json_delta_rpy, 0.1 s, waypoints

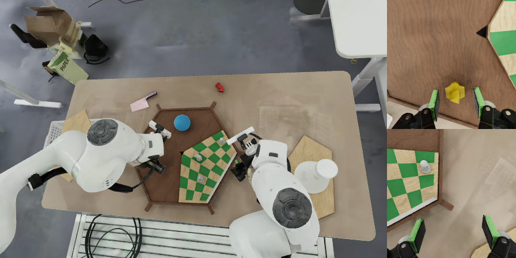R 482 -224 105, 50 20 -84, 58 -80 16, 82. L 439 102 75, -1 -1 -100, -49 -87 1, 51. Camera 296 -200 853, 33 21 -92, 8 -98 -19

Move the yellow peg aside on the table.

{"left": {"position": {"x": 0.2, "y": 0.4, "z": -2.5}, "rotation": {"roll": 0.0, "pitch": -0.2, "yaw": 0.0}, "grip": 0.00}}
